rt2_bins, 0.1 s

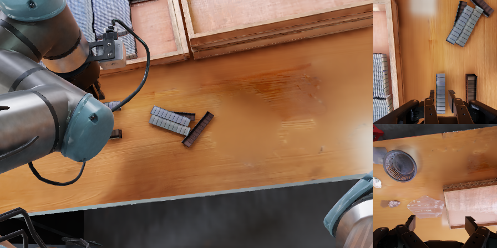R 374 -361 412, 48 1 -88, -2 100 0, 88. L 348 255 28, -1 1 -100, -99 -14 1, 29. Camera 7 5 713, 39 10 -91, 4 -100 -9

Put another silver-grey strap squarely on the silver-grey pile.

0 128 128 128 128 128 128 0 128 128 129 128 128 128 161
